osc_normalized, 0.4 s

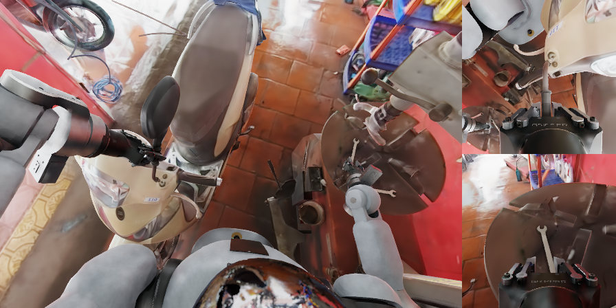R 480 -446 54, 72 -28 -63, -41 -91 -6, 31. L 271 233 436, 20 -35 -92, 57 80 -18, 19. Camera 95 34 962, 36 4 -93, 12 -99 0

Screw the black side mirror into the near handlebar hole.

[0.019, -0.016, -0.031, 0.010, 0.006, -0.004, 0.37, -0.020, -0.001, -0.008, 0.018, 0.001, -0.007, 1.00]
